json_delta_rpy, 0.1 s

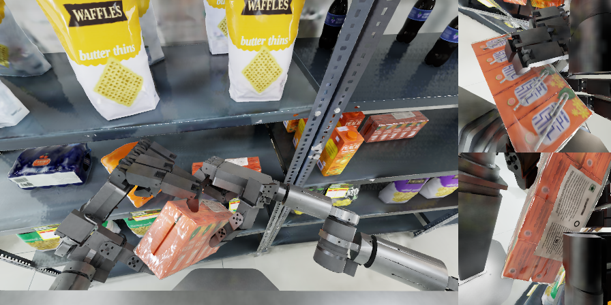R 215 42 259, -68 42 -60, -70 -59 39, 46, tips -103 -36 152, -140 -108 144, -111 -121 145, -51 -80 44, -35 -101 42. L 192 93 332, -35 -78 -51, 77 -55 31, 70, tips -102 5 160, -141 123 141, -107 131 145, -47 83 41, -29 104 41. Base. Head 0 50. Camera 37 -3 706, 65 -1 -76, 0 -100 1

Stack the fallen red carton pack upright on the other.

{"right": {"position": {"x": 1.5, "y": 2.6, "z": 3.2}, "rotation": {"roll": -1.5, "pitch": -1.5, "yaw": 0.0}, "grip": 0.12}, "left": {"position": {"x": -0.3, "y": 4.5, "z": 1.1}, "rotation": {"roll": -1.5, "pitch": -1.5, "yaw": 0.0}, "grip": 0.27}}
